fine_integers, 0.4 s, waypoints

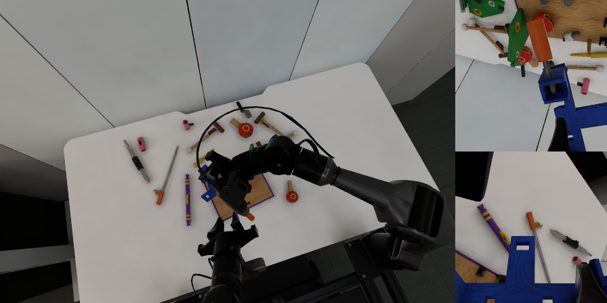R 324 123 311, 16 72 -68, 63 46 63, 32. L 218 108 272, 63 -25 -74, 0 95 -32, 35. Camera 197 119 916, 29 -10 -95, -33 -94 0
32407,12323,31068,-10287,-25635,-11906,3167,21769,10807,27173,-1465,24316,-3991,3468

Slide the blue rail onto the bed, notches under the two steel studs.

32211,12548,32193,-10131,-25470,-12195,0,22350,8865,26917,-2665,24901,-3945,3322
